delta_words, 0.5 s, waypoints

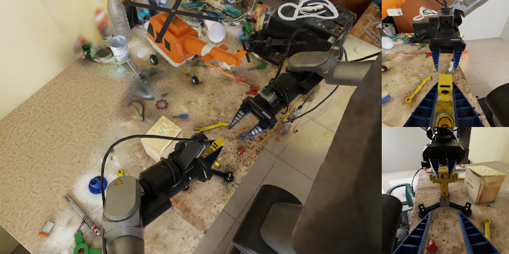R 144 636 331, -74 26 -63, -65 0 76, 46. L 70 597 267, 73 27 63, 66 -1 -75, 21. Camera 733, 0 88 48, 100 0 0

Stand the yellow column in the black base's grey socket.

R right 1 down 1 near 1 tipaway 0 open 1 L down 9 tipaway 0 close 21
